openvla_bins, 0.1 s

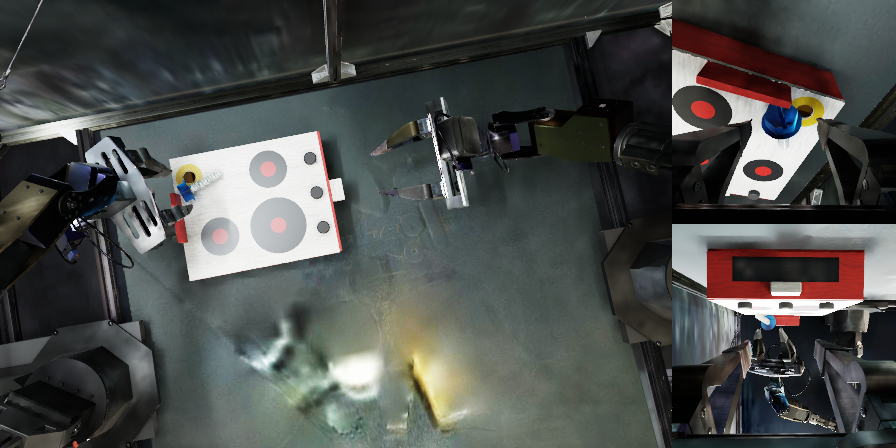R 68 -74 657, -92 21 34, 20 98 -7, 50. L -236 -48 665, 22 -6 97, -51 -86 6, 53. Camera 767, 0 -7 -100

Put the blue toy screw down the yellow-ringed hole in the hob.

128 128 128 128 128 128 198 128 128 131 128 128 128 213
